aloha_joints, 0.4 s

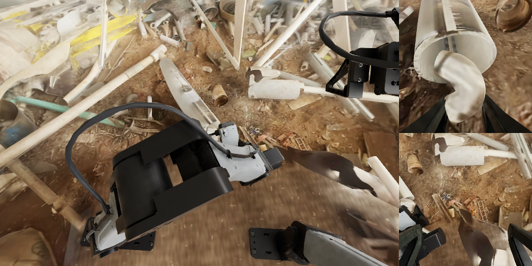R joints -13 77 99 -83 -7 -11, 278 -273 317, 49 1 -87, 0 -100 -2, 98. L joints -64 127 75 -42 -59 -88, 293 -35 23, 75 41 -51, 42 -90 -10, 39. Camera 54 2 544, 45 4 -89, 5 -100 -1
[-1.109, 2.211, 1.317, -0.741, -1.033, -1.527, 0.40, -0.230, 1.340, 1.723, -1.452, -0.121, -0.191, 1.00]

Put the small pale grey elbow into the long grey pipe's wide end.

[-1.061, 2.151, 1.259, -0.605, -1.024, -1.405, 0.29, -0.230, 1.340, 1.723, -1.452, -0.121, -0.191, 1.00]
